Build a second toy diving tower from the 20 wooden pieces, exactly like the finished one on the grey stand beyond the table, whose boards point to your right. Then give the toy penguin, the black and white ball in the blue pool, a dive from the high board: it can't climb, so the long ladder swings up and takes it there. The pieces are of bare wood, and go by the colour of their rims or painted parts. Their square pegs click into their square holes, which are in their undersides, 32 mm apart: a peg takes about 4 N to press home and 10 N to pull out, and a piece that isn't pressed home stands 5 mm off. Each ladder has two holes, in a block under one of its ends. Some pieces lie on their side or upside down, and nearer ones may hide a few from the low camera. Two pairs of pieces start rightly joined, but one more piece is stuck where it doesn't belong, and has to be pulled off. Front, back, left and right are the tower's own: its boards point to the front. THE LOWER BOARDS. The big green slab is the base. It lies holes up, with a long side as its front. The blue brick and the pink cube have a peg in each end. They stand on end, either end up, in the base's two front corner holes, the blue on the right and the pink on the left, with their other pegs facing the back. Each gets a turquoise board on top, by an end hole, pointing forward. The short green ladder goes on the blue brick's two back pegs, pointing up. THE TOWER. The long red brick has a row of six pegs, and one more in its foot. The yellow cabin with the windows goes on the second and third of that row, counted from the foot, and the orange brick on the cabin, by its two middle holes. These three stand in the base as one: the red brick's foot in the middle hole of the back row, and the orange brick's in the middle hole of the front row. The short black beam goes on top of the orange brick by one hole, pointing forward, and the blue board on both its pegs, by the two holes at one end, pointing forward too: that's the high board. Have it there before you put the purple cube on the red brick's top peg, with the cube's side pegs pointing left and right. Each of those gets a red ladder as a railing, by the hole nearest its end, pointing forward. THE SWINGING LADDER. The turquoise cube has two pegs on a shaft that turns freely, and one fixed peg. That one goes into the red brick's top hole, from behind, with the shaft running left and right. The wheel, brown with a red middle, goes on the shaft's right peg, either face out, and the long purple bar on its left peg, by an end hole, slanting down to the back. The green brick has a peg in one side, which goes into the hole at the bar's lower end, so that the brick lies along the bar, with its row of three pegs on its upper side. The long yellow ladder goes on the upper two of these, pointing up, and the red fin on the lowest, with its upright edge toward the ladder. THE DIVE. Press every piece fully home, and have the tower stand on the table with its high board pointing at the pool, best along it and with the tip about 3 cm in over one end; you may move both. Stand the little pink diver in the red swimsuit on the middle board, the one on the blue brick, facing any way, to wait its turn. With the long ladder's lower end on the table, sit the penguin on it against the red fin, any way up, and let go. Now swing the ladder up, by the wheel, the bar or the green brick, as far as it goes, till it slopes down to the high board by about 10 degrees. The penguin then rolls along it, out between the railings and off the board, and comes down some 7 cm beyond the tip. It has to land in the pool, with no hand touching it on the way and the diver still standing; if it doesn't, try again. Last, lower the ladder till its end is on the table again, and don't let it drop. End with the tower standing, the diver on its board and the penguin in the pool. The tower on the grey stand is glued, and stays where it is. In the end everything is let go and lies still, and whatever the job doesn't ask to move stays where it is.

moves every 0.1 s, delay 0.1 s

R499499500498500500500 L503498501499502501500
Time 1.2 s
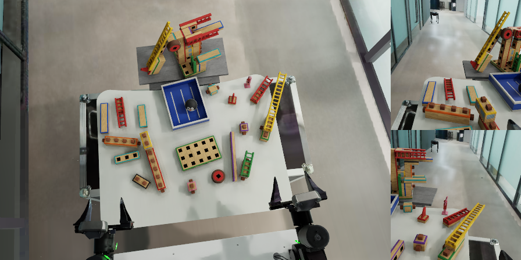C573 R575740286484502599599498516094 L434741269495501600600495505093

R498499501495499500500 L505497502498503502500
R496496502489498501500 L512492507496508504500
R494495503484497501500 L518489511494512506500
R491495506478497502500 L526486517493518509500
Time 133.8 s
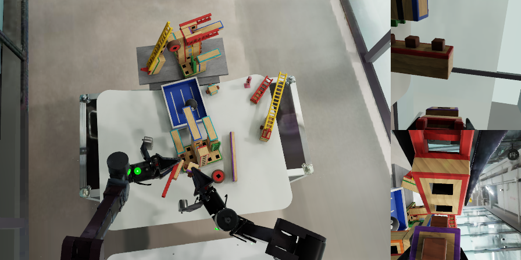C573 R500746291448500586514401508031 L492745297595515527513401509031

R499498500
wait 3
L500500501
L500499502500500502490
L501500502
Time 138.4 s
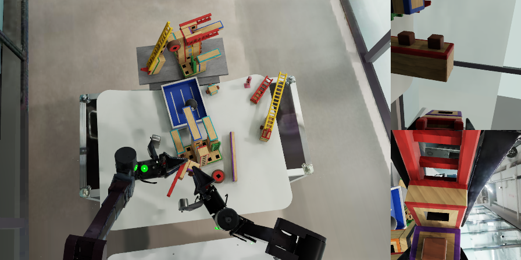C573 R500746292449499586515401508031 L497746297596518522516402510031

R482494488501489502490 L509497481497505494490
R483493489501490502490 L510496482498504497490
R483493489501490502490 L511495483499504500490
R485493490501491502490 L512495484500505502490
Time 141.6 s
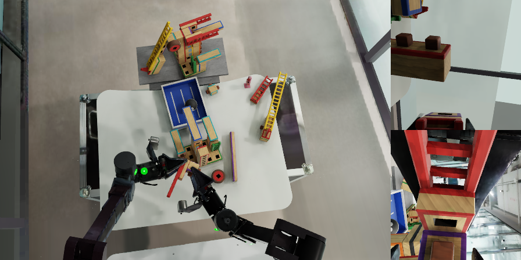C573 R499746291448500585514401508053 L496745297595517526516402509031

R508498490
R517497479499501501500
R523497469499501502500
R533495494491507505500 L500494499
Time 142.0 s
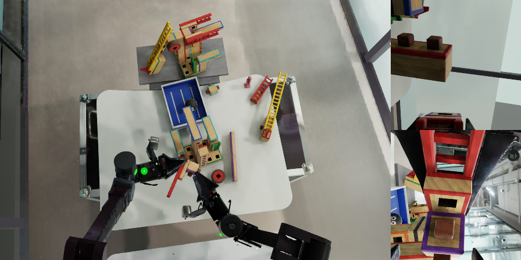C573 R504746284448501585514401509053 L496745297595518527516402509031

R539492522484512508500 L501488499
R545495537479515510500 L501477494493500498490
R544502535477514509500 L501469489487500495490
R544501532476515511500 L500480475468500490490
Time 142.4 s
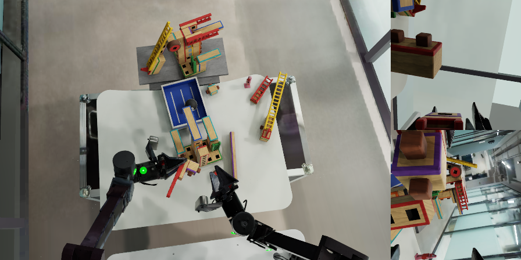C573 R521742294463513592530408525053 L496738296595518527514402516031

R544499530476516513500 L500495464452500485490
R544494532476519515500 L500509457442501484490
R543490534475522517500 L499513458441501484490
R535485542477523519500 L499515458441501486490
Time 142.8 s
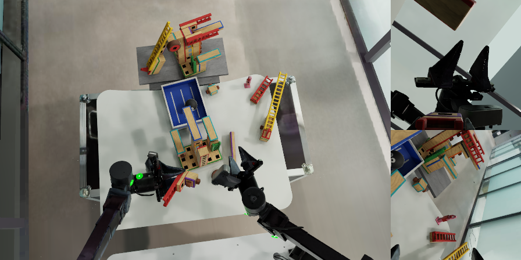C573 R538737308483533593555425537053 L496740282597515518497430572031

R527483548478523520500 L499519457441501488490
R516489555481521519500 L507510466453501491490
R511493558484520518500 L515500476466501493490
R507505561486520517500 L517491489483501496490
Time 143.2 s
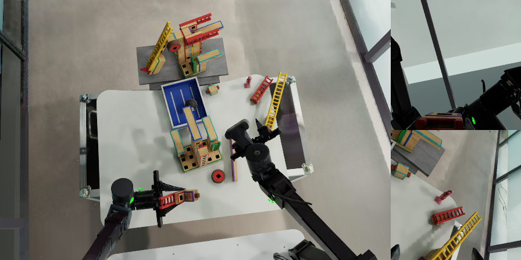C573 R545730330499551586580449531053 L498745269599512510492484598031

R507510563487520516500 L514490497493500498490
R508523561488520516500 L508494500
R509531559489520516500 L503496500
R511544551490523518500 L501498500
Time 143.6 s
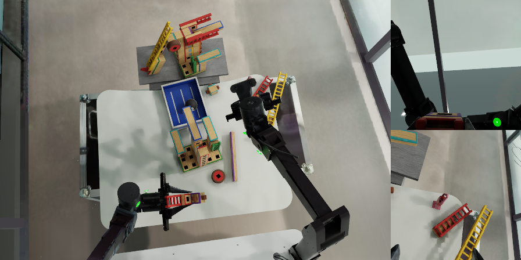C573 R548737356510563577594469513053 L501743268599512509492491599031

R512552543489526519500
R514562523489533520500
R514568506488539521500
R515568487490544518500
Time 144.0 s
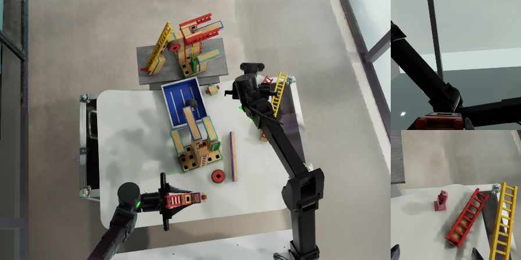C573 R554760368521576562597492477053 L501743268599511509492491599031

R514565476492545515500
R517552490496529508500
R519541509499513503500
R516524516502504500500
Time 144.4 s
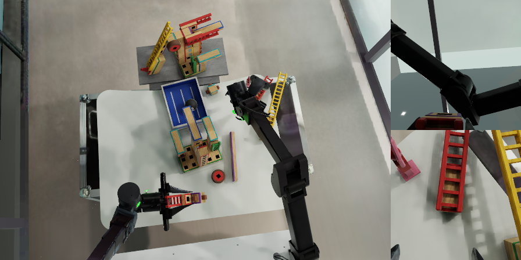C573 R558783364532583546582500443053 L501743268599511509492491599031

R512514514
R504503507
R499499502
R499497500
